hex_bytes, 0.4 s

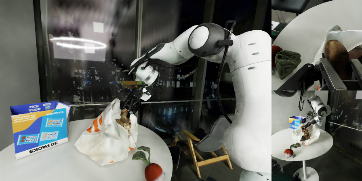R -45 242 677, -32 64 -69, -87 8 48, 33. Camera 452, 1 15 99, 100 -5 0

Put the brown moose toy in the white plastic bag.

6FA9A38986576E5686FFF
